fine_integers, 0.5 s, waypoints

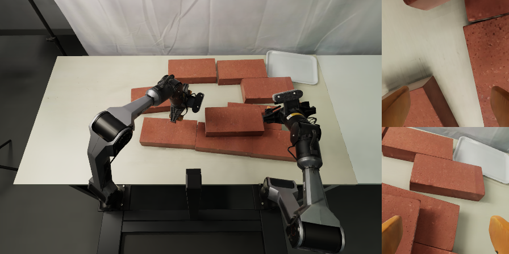R 264 -327 240, 77 -9 -63, 7 -97 22, 89. L 341 32 111, 20 -13 -97, -92 32 -24, 80. Camera -177 -5 952, 46 1 -89, -1 -100 -1
26442,-32676,23985,26812,2403,12500,8903,34066,3175,11120,-17445,24784,-3494,7999

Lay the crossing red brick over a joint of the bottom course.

27819,-32807,21854,26458,7449,9113,8408,29649,-2426,12743,-22825,23262,-3964,6986
